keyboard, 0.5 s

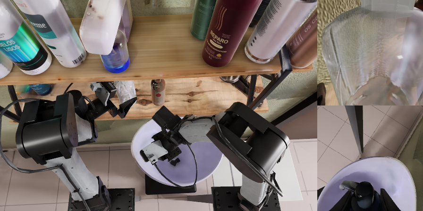R -7 838 147, -45 86 -25, -58 -7 81, 28. L -119 712 351, 75 15 65, 66 -2 -75, 98. Camera 783, 0 93 38, 100 0 0

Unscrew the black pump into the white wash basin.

R> d1 f56 w3 i4 q2 l6 x28 L> a25 r7 s22 x1
